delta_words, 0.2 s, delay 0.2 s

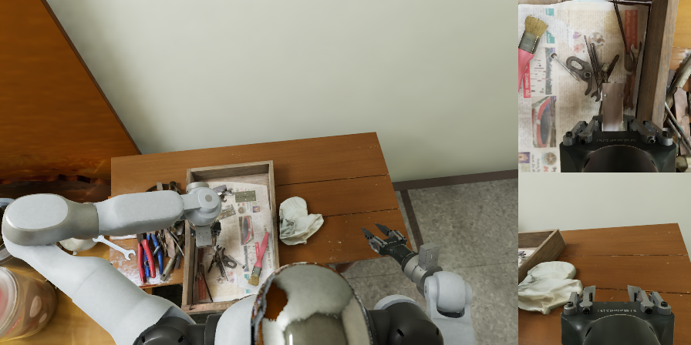R 349 1049 324, -36 57 74, 93 19 31, 51. L -167 1115 308, -5 100 -1, -99 -5 -15, 32. Camera 1182, 0 90 44, 100 0 0

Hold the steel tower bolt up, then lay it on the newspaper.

R left 39 up 13 near 5 tipnear 5 ccw 1 tipleft 12 close 1 L right 22 up 52 away 6 tipaway 3 ccw 1 tipright 11 close 32
